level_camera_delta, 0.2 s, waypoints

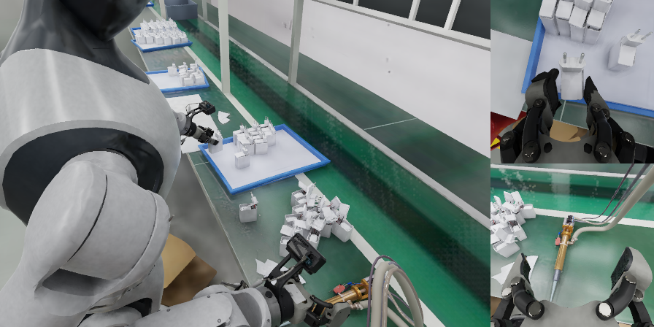R 162 577 397, 82 29 48, 51 -2 -86, 121. L -128 662 1116, 62 65 45, 59 -1 -81, 33. Camera 768, 0 57 82, 100 0 0

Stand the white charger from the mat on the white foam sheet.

L460506614500464500482
